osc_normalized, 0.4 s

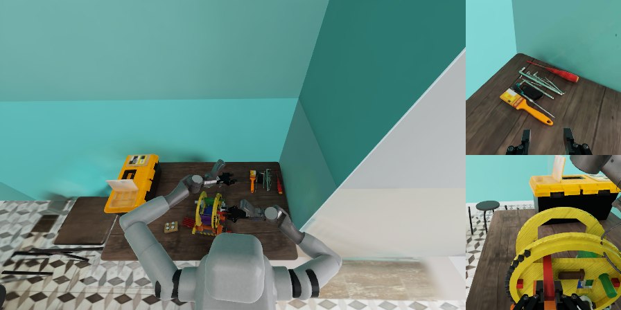R 327 55 228, 13 96 -25, 99 -14 0, 12. L 543 5 256, 40 -80 -44, -87 -48 9, 40. Camera -48 -1 1192, 64 1 -77, 0 -100 -1

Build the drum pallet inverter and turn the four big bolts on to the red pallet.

[0.009, 0.066, -0.001, 0.000, 0.000, 0.000, 1.00, 0.000, 0.000, 0.000, 0.000, 0.000, 0.000, -0.14]
